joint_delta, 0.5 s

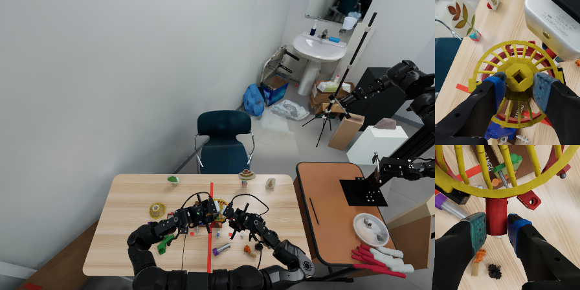R joints 41 66 -40 122 68 17 -66, 283 -126 274, 39 38 -84, 86 -48 18, 16. L joints -59 -28 52 116 -56 -6 70, 298 -59 351, 41 -68 -61, -91 -31 -26, 24. Camera -68 -62 1273, 62 0 -78, -1 -100 -1

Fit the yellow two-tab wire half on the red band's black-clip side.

R499500501500500500500484 L500501500498502510500476
